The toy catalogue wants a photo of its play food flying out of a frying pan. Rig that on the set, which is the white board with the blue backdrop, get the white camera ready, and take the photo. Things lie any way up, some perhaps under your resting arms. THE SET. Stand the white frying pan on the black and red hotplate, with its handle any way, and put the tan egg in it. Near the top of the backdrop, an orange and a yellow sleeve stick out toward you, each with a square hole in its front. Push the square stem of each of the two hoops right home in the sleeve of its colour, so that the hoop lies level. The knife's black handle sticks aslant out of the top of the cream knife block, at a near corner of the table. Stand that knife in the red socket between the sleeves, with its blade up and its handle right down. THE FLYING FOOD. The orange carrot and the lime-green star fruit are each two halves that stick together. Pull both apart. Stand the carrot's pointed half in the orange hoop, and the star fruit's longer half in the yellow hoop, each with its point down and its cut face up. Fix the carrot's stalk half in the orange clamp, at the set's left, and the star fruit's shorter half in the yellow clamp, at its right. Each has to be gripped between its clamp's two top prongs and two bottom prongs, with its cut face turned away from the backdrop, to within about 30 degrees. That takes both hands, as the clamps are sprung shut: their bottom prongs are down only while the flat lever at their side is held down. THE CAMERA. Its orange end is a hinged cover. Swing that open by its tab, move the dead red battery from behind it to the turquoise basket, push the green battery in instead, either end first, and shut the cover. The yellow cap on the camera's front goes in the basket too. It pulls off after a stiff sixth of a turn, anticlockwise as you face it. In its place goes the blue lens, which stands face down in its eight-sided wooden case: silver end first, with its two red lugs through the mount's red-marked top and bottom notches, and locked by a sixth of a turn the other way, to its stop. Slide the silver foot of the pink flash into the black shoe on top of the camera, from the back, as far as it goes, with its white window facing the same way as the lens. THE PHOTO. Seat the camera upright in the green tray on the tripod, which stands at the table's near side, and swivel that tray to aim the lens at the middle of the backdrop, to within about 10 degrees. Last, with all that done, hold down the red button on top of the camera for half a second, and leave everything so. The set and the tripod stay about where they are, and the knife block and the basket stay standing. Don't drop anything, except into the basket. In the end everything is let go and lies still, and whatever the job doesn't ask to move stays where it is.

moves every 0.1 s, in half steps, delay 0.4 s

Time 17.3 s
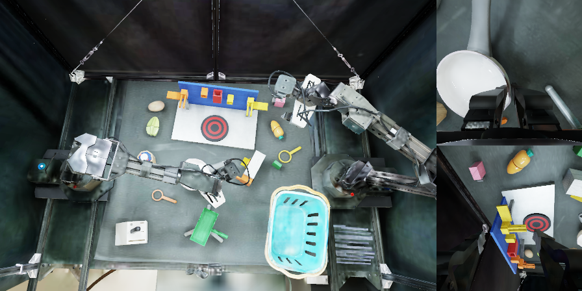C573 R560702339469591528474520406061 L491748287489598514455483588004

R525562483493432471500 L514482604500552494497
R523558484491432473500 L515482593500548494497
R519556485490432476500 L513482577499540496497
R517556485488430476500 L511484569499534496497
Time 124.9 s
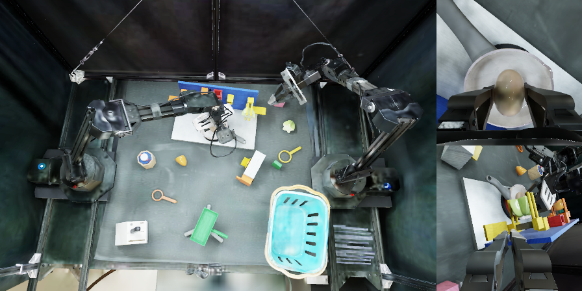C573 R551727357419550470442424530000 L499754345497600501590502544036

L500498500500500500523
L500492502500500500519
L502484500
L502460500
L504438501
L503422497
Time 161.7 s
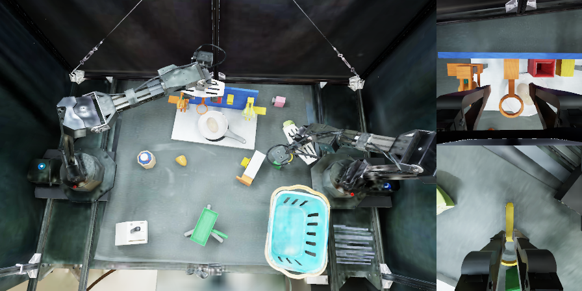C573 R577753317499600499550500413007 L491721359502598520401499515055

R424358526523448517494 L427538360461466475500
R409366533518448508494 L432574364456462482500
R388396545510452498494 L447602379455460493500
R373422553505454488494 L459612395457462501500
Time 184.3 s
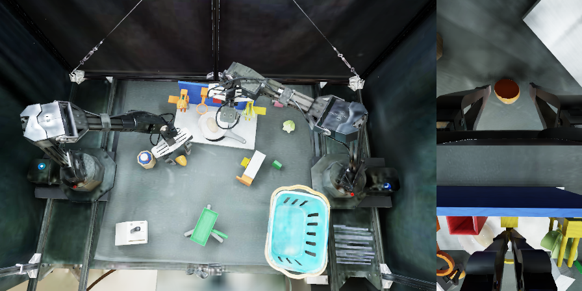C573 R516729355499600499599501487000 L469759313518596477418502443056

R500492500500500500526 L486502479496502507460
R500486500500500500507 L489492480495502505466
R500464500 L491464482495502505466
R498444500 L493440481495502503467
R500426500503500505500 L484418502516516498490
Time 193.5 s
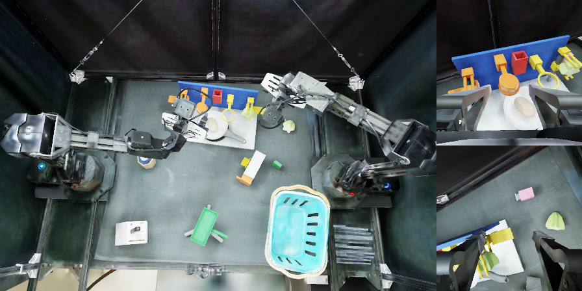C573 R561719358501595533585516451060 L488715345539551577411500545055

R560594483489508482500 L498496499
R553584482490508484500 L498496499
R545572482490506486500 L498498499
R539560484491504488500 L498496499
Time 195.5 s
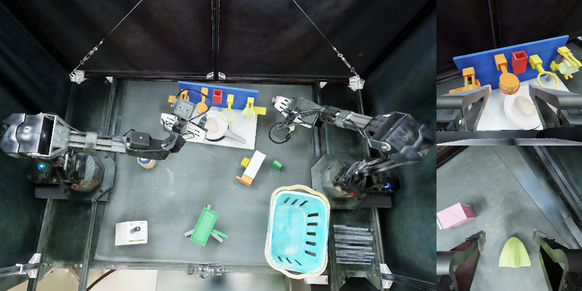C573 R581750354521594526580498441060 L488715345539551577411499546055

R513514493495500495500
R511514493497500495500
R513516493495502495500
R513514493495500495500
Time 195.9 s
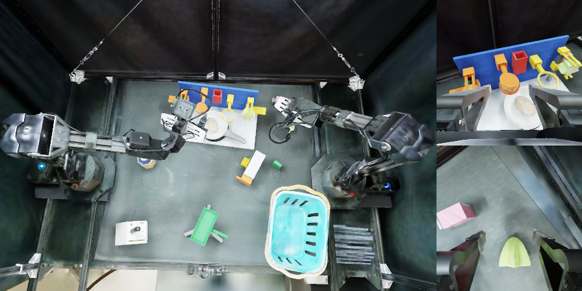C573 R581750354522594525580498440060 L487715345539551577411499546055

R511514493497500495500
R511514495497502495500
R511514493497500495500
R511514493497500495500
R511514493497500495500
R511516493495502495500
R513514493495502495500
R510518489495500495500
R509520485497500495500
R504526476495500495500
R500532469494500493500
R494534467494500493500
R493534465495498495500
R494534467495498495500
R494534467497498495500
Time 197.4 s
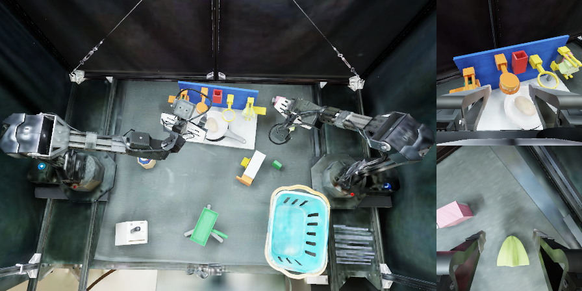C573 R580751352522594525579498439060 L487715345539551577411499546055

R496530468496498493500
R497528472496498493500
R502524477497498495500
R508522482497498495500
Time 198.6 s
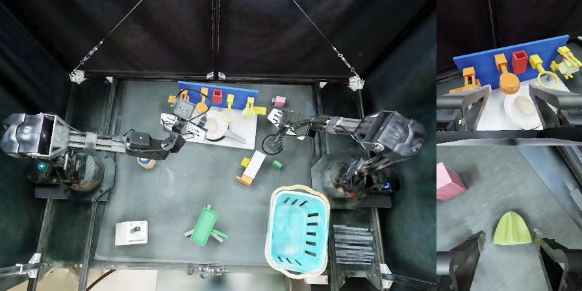C573 R575757345522595524580497439060 L487715345539551577411499546055

R512514491497498495500
R512514491497500495500
R512514491497500495500
R513512493497500495500
R512514491497498495500
R512514491497500495500
R512514491497498495500
R512514491496500493500
R513512493497500495500
R510512491497498495500
R512514491497498495500
R513512493497500495500
R510512491497500495500
R512514491497500495500
R510512491497498495500
R510512491497498495500
R512514491497500495500
R512516491497500495500
R514518490497498495500
R516520490496500493500
R516520490497500495500
R514518490497500495500
R514516490497500495500
R514516490497500495500
R514516490497500495500
R516516490496500493500
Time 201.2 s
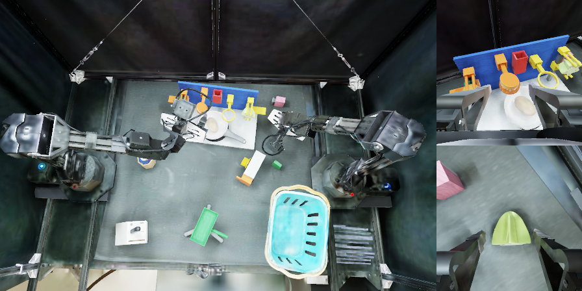C573 R575757345521595524580498440060 L487715345539551577411499546055

R515514492496500493500
R514514490496500493500
R514514490497500495500
R513514493497500495500
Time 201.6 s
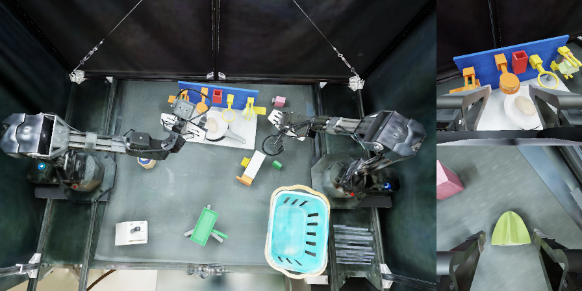C573 R576758344522595524580497440060 L487715345539551577411499546055

R513514493497500495500
R513514493497498495500
R512514491497500495500
R513514493497500495500
R515514492496500493500
R514514490496500493500
R515514492497500495500
R512514491497498495500
R512512491497500495500
R515514492497500495500
R513512493497500495500
R512512491497500495500
R512512491497500495500
R513512493497500495500
R512512491497500495500
R513512493497500495500
R515514492497500495460 L500500500500502500482
R513514493497498495460 L500500500500502500482
R513502493497500495460 L502490483496502501490
R514494490497500495460 L502482467492502502500
R513466493497500495460 L503470415481506505500
R507442496497500497460 L500462370470508512500
R479428481497510521490 L490470339463516518500
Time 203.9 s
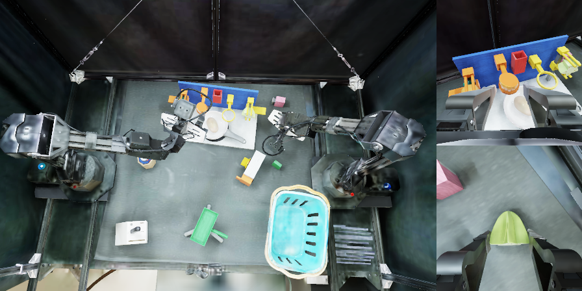C573 R576758344522595524580497440043 L487715344539551576411499546038

R452426465495520547490 L478482332460520522500
R420426454491526568490 L462492336459524527500
R403426450485532578490 L455498338460528531500
R390424456480534582490 L442502344463532534500
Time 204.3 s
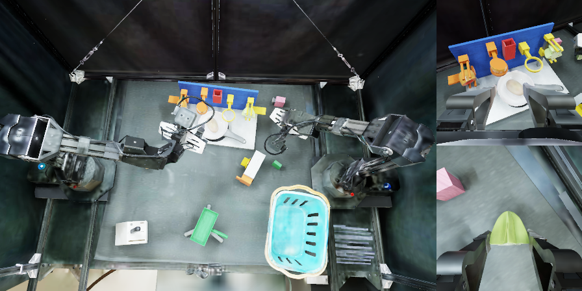C573 R576748343520595523579498438043 L487711325539565566414499552038

R381418462476536583490 L435506343464536536500
R373412479471540580490 L424504348466540538500
R368408492466542579490 L415504352467542539500
R372422514462544570490 L411504368469540539500
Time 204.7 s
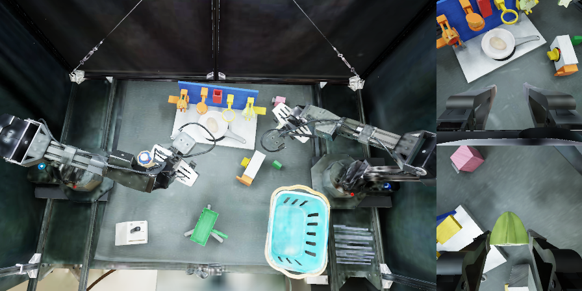C573 R560734334479596516561526425043 L479711296533584543425496566038

R380436531460544562490 L410500381472540536500
R394464548460542547490 L417498399475536531500
R405484557462540537490 L422496413478532528500
R424508557465534525490 L430494427480528526500
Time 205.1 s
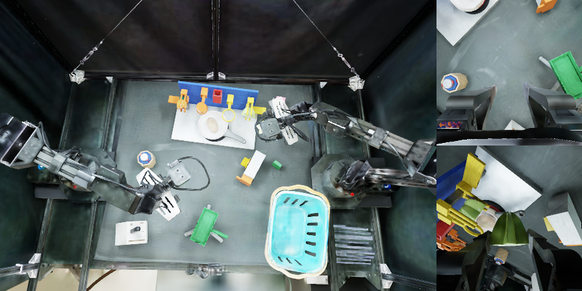C573 R537718331439578509527532409043 L464713270518597519446494584038

R436520556470530518490 L437496440483526523500
R453528549476524510490 L448494451486520518500
R463528542479520507490 L457496461489516515500
R477522531486514503490 L470496471490512511500
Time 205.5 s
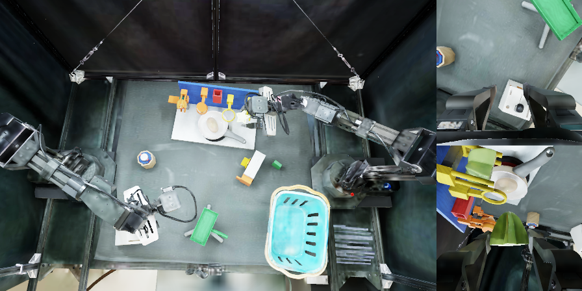C573 R520712338423563510500515401043 L450713255502600504465497594038

R483520523490510502490 L481498480494508508500
R492516517494506500490 L491498488495504505500
R495512514496504499490 L496498493
R499510511 L498498492
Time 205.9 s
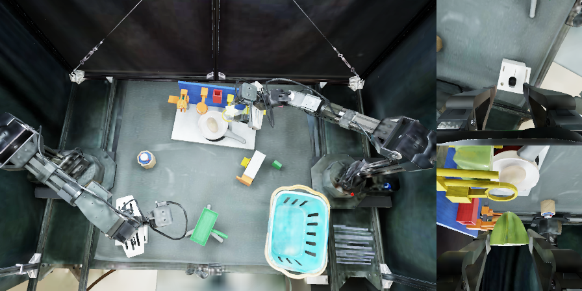C573 R514715344420559511488503401043 L442713248493600499476500597038

R501510510 L500498494
R500510508 L500498494
R500510508 L502498493
R500510508 L500500494
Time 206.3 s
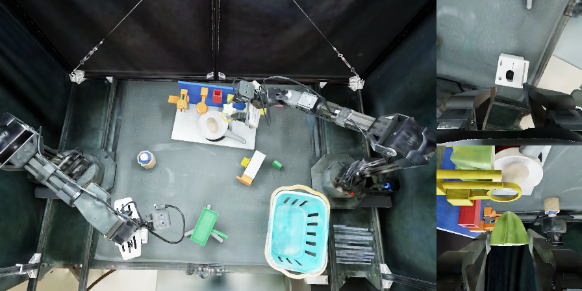C573 R512716345420559512487502401043 L440713248491600498477500597038

R500510508 L500500494
R500510508 L500498494
R500510508 L500498494
R500508508 L502498493
R501506504 L500498494
R501502504 L500500494
L500500494
L500500494
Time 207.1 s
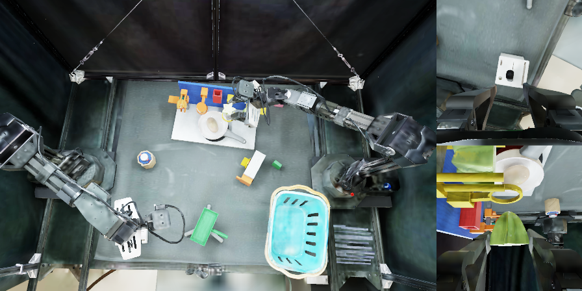C573 R512717346420559512486501401043 L440713248491600498477500597038

L500500494
L500498494
L500500494
L501500496
L503500497
L503498495
L503500497
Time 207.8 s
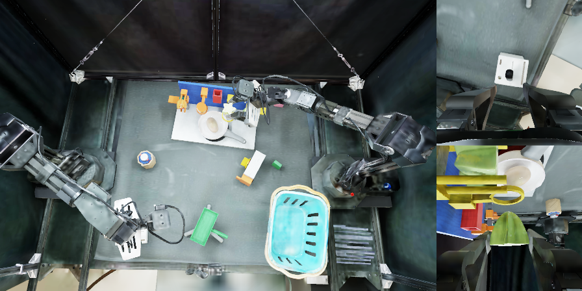C573 R513717346421560512486501401043 L440713247490599497477501597038

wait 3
R500516502500502498490
R501544504498500492490
R503556503499500490490
R504542499498500492490
R503522495
R504514491
R504512493
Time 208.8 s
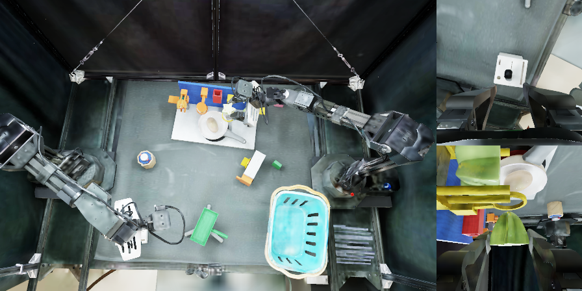C573 R512722347422562512485500401043 L440713247490599497478501597038

R504510493
R504510493
R504512491
R504510491
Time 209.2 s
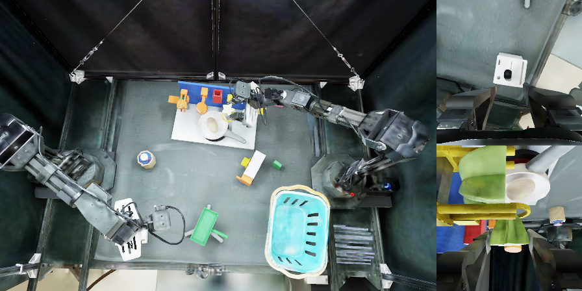C573 R512723348423562512484500401043 L440713247490599497478501597038

R504512491
R504510491
R504510491
R502510491
R504510491
R504510493
R504510493
R504510493
R504510491
R504510493
R502506493
R501504496
R501506496
R501504496
R501504496
R500504494
R500502494
R501504496
R500504494 L498506500
R501504496 L499510502500498500500
R500504494 L495522503500496500500
R501504496 L493532506
R501502496 L491536504
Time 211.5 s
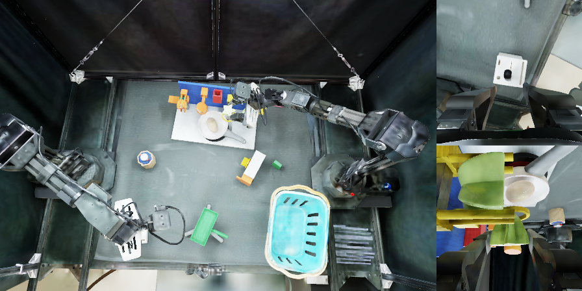C573 R513724348423563512484500401043 L441713247491599497478501597038

R501502496 L491536504
R501502496 L491536504
R501504496 L490538502
R500504494 L492534502
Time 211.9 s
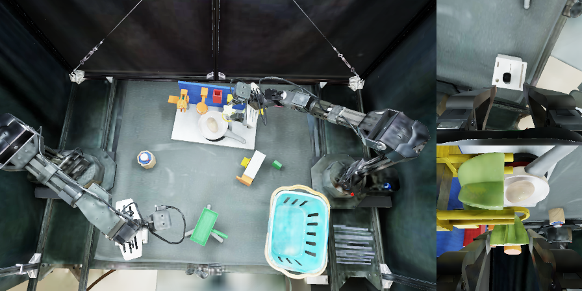C573 R513724348423563512484500401043 L441716247492600496477502597038

R500504494 L490532502
R500504494 L490526502
R501502496 L490522502
R501504496 L492514502
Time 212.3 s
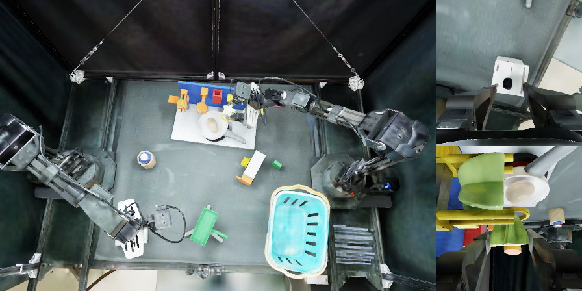C573 R513724348423563512484500401043 L440721247492600495476503597038

R501502496 L491512504
R501502496 L490510502
R500504494 L492508502
R501502496 L492508502
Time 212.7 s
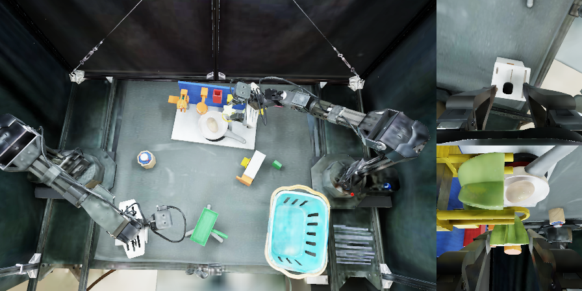C573 R513724348423563512484500401043 L440724247492600495476503597038

L490508502
L490508502
L492508502
L490508502
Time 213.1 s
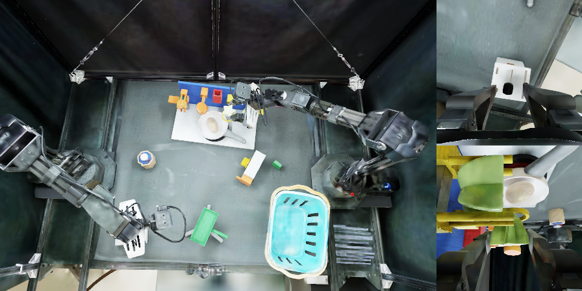C573 R513725347424563512485500401043 L440724247492600495476503597038

L492508502
L490508502
L490508502
L492508502
L492508502
L492508502
L490508502
L492508502
L490508502
L490508502
L490508502
L490508502
L490508502
L490508502
L490508502
L492508502
R498498500500500500519 L492508502503498503463
R500500498500498500519 L490508502503498503463
R500502500500500500516 L494502501503500503477
L499498504503500503488
L509484504502500501488
L520468505500500502488
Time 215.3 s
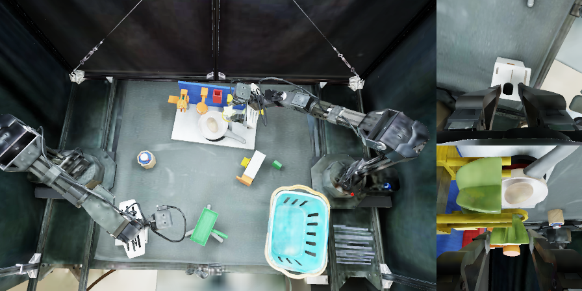C573 R513725347424563512485500401059 L440724247492600496475502597013

L525464508
L528460512
L527462510
L529460509
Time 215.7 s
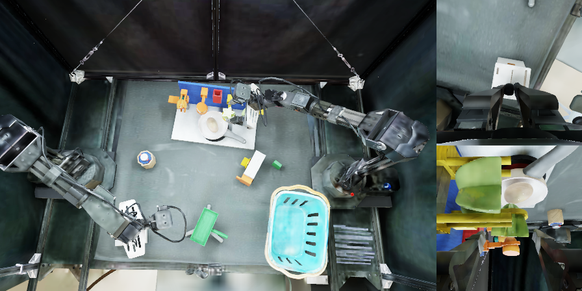C573 R513725347423563512485500401060 L441721247491600497476501597013

L529460509
L528460512
L528460512
L530460511
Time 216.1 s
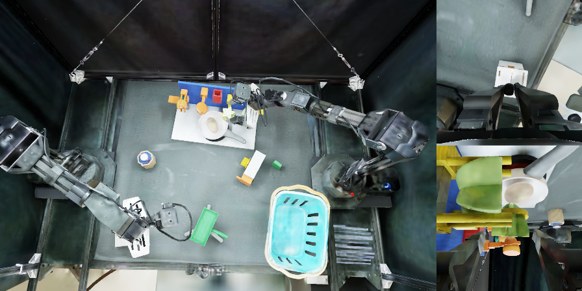C573 R513725347423563512485500401060 L446714248491599496476501597012

L527466516506500499490
L526474520512502497490
L520510555542508494490
L518542588569514489490
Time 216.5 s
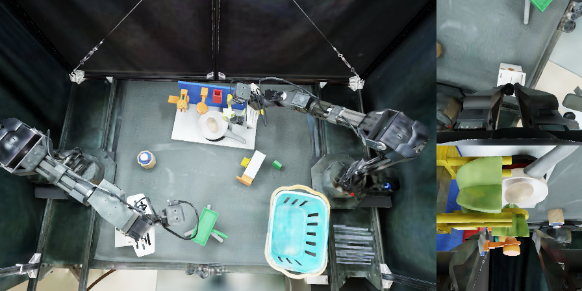C573 R513725347423563512485500401060 L451707250490599496476501597012

L520550611587520484490
L524542618593522483490
R503494497 L535522623595520482490
R512490497 L543506621595520482490
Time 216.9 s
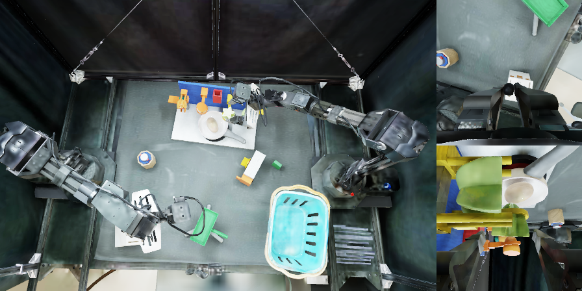C573 R513725347423563512485500401060 L456707258495598517478482596012

R528476495 L550488613594524480490
R542460495 L551476605593526483490
R549448473489500505500 L556466591593530485490
R545440451476500510500 L558460582594532486490
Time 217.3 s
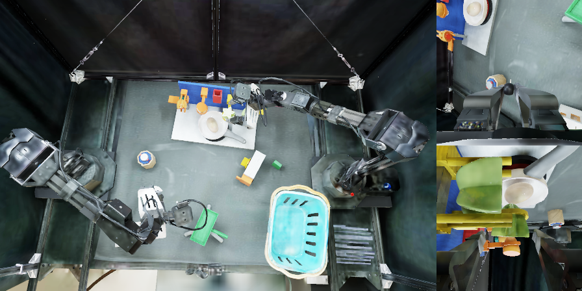C573 R513725347424564511485500401060 L462713279510574566486435575012

R521436414448496515500 L561462569591536491490
R500432393426492519500 L561468563590536496490
R477440411421488514500 L556484550583538502490
R461444438422486512500 L552498541576538507490
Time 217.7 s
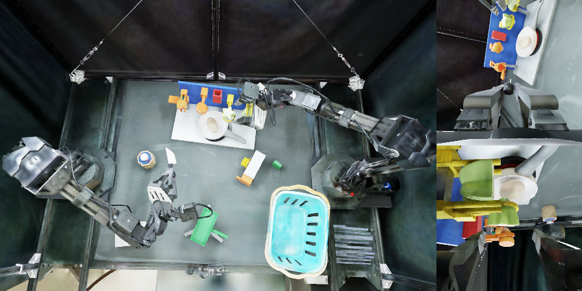C573 R520717341422562506486493401060 L472708295530528591489406533012

R449456478432488507500 L543514530563536513490
R444470498437488504500 L536524526554534517490
R444484516449488501500 L524534521544530520490
R446492524455488501500 L516542521536528520490
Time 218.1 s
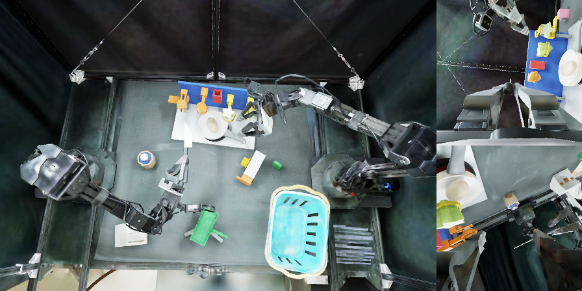C573 R517707324418551474495448415060 L483705304551484584492401486012

R454502530465492501500 L505542521527520518490
R460506531471494501500 L500540525520516515490
R474504527482496503500 L495528520513510511490
R483500523488498503500 L492520518508506508490
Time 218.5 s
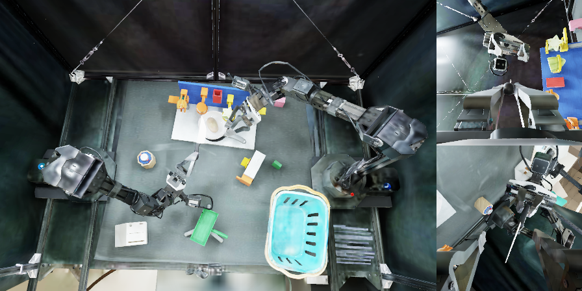C573 R508705323421538452500422438060 L490710307569470566498408460012

R490496519494502501500 L492508510505504503490
R496492516 L491506506
R497492513 L489502507
R499492513 L489500507
